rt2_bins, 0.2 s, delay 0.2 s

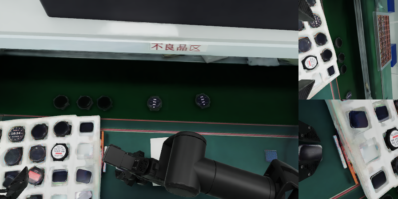R 288 65 15, 15 47 -87, 95 -31 0, 37. L 266 331 198, 78 -22 -59, -25 -97 3, 108. Camera 167 -27 878, 38 1 -93, 4 -100 0

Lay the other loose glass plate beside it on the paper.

0 140 94 132 128 127 80 193 128 128 128 128 128 128 0
